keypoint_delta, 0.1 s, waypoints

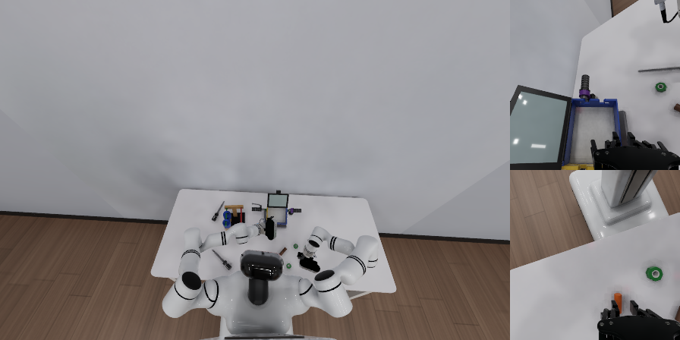R 281 1234 321, 0 100 -4, -92 1 38, 24. L 110 1124 494, 53 71 47, -4 57 -82, 17. Camera 1281, 0 78 63, 100 0 0

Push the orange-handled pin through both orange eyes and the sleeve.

R504478497503500501494499502 L500500500500503496500498503
